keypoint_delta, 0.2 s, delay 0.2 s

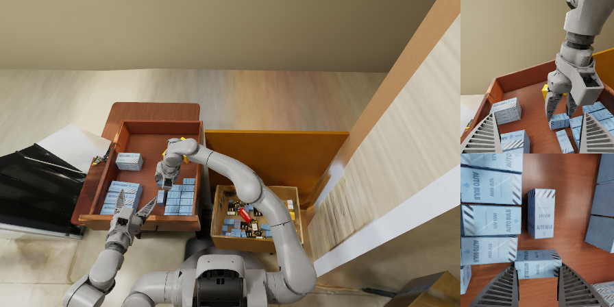R -300 1087 583, -32 94 13, -95 -32 -6, 58. L -341 909 419, 0 38 93, 96 26 -11, 119. Camera 1136, 2 82 57, 100 -2 0

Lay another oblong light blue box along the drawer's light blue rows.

R501501501514504502488496501
